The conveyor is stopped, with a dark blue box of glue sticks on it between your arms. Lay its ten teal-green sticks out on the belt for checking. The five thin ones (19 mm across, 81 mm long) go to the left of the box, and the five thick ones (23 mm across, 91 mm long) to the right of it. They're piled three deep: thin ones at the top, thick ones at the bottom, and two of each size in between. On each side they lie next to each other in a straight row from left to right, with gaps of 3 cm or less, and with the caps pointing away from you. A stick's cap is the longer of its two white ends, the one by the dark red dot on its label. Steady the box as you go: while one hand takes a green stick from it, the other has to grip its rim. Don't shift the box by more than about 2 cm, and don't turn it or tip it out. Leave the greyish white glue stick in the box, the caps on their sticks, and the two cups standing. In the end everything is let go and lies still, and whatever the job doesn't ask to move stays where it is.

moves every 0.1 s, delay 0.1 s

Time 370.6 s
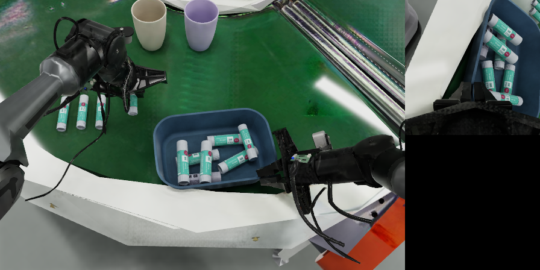C562 R533666317436575518465451580003 L466660359507596526401510493018

L481550500486503508500
L492547497488502506500
L496533498493501503500
L497523499496500501500
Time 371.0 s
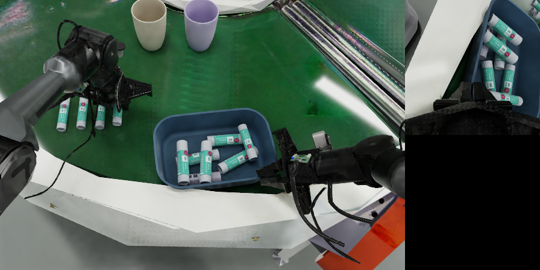C562 R533666317436575518465451580003 L459675359501599512400501495018

L497516499
L497515500
L497512499
L497510498
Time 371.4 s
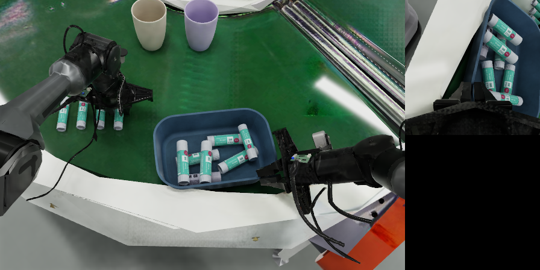C562 R533666317436575518465451580003 L459679359500599511400501495018

L497508498
L497506498
L497506498
L497506498
L497506498
L497506498
L497506498
L498506498
L498505498
L498505498
L498505498
L498505498
L498505498
L499502498499501501514
L498499498499501501508
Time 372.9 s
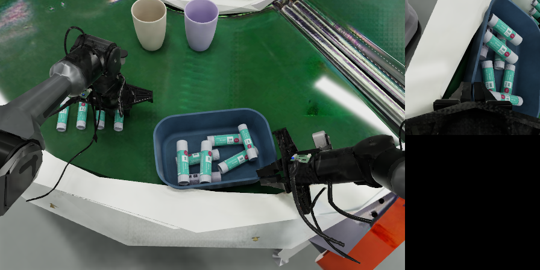C562 R533666317436575518465451580003 L459679359500599511400501496021

L499498499
L499497499
L500483499501499500500
L500470500502499499500
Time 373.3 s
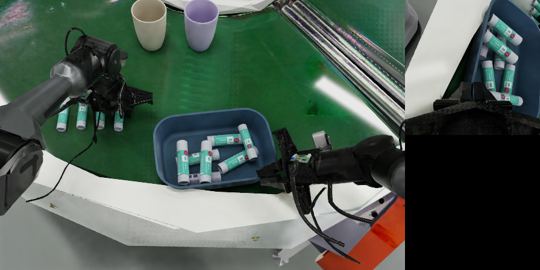C562 R533666317436575518465451580003 L459680359500599510400500496026

L507448501509499496500
L515428503517498492500
L536431502518495489500
L557444501516494487500
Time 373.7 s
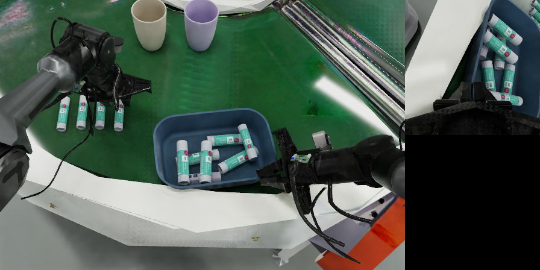C562 R533666317436575518465451580003 L460666359504598520400505495026

L574466497509493487500
L581478495505492487500
L581486490502491488500
L579493483500491489500
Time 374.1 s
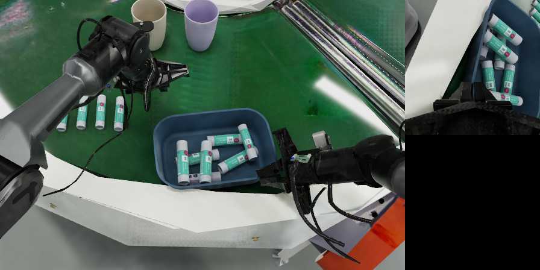C562 R533666317436575518465451580003 L483656360513594531402517489026

L577495477498491489500
L576493473498491488500
L568495471498492489500
L562497471497492490500
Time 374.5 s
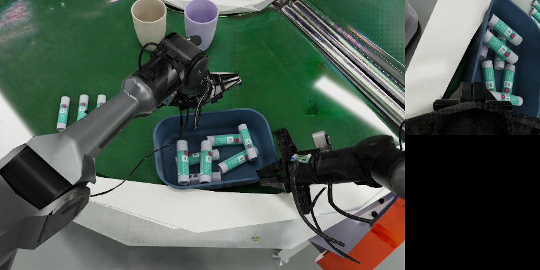C562 R533666317436575518465451580003 L508658353520593530406526479026

L545504478497494494500
L530510484497495497500
L515504492499497498500
L508495498
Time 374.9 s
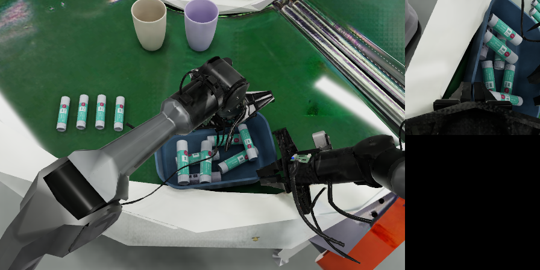C562 R533666317436575518465451580003 L522664346521594526408529472026

L504488501502499497500
L504485502502500497500
L504486502502500497500
L504485502503500497500
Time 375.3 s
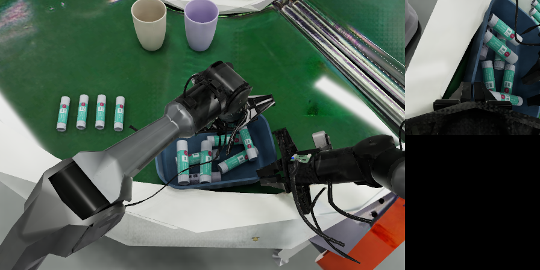C562 R533666317436575518465451580003 L523665345521594526408528471026

L503486501502500498500
L503486501502500498500
L503486501502500498500
L503486501502500497500
